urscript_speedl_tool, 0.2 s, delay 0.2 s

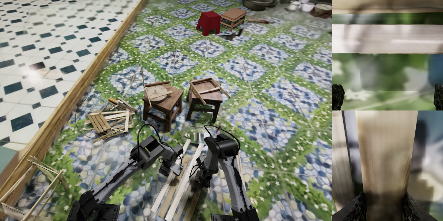R 267 1102 316, 1 100 0, 88 0 -47, 38. L 45 1089 403, -1 100 0, -47 0 -88, 89. Camera 843, 3 76 65, 100 -3 0

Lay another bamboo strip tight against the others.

speedl(in_tool([-0.001, 0.001, 0.015, 0.00, 0.00, 0.00]), a=5) # right
rq_move(188) # right
speedl(in_tool([0.000, 0.000, 0.000, 0.00, 0.00, 0.00]), a=5) # left
rq_move(13) # left
